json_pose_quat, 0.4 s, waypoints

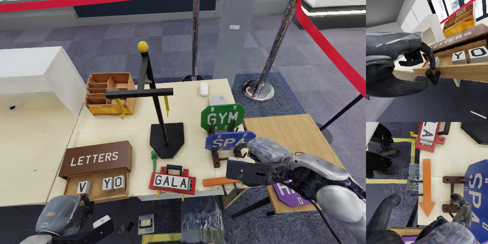R 395 -198 170, 0 32 -95, 100 6 2, 77, tips 72 58 132, 64 161 132, 38 110 68, 21 117 74, -1 120 70. L 313 293 52, 21 1 -98, -97 -11 -21, 23, tips 54 -109 131, 42 -142 135, 17 -115 74, -1 -124 83, -22 -128 77. Camera 227 -36 638, 58 0 -82, -4 -100 -3
{"right": {"position": [0.395, -0.198, 0.170], "rotation": [0.111, -0.675, -0.720, -0.117], "gripper": 0.077, "thumb": [0.072, 0.058, 0.132], "index": [0.064, 0.161, 0.132], "middle": [0.038, 0.110, 0.068], "ring": [0.021, 0.117, 0.074], "little": [-0.001, 0.120, 0.070]}, "left": {"position": [0.313, 0.293, 0.052], "rotation": [0.072, -0.742, 0.662, -0.076], "gripper": 0.023, "thumb": [0.054, -0.109, 0.131], "index": [0.042, -0.142, 0.135], "middle": [0.017, -0.115, 0.074], "ring": [-0.001, -0.124, 0.083], "little": [-0.022, -0.128, 0.077]}}

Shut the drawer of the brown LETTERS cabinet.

{"right": {"position": [0.395, -0.197, 0.170], "gripper": 0.078, "thumb": [0.072, 0.060, 0.133], "index": [0.064, 0.162, 0.132]}, "left": {"position": [0.338, 0.295, 0.054], "rotation": [0.072, -0.741, 0.662, -0.079], "gripper": 0.022}}
